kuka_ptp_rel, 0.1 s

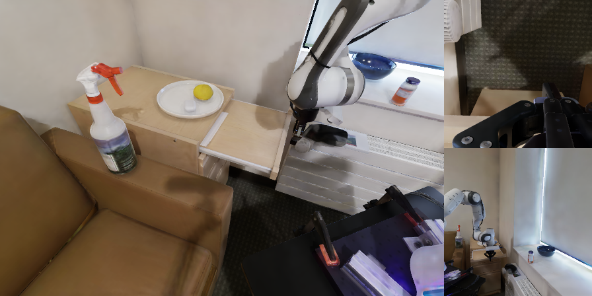R joints -5 44 0 -127 5 171 -61, 509 -54 -23, 0 0 -100, -76 65 0, 0. Camera 57 420 501, 66 -28 -70, -34 -94 5

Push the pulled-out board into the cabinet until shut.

PTP_REL {A1 -0.13, A2 0.23, A3 0.42, A4 0.65, A5 0.03, A6 -0.48, A7 -0.12}
GRIP(0.0)
